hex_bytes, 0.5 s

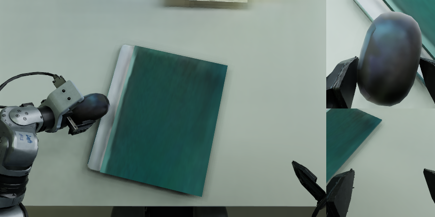R 284 520 19, -35 60 72, 92 9 38, 80. L -190 633 132, 46 82 33, 61 -3 -79, 68. Camera 702, 0 98 21, 100 0 0

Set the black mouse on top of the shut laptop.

8008008008008008000008D68ED89376080A8D5393
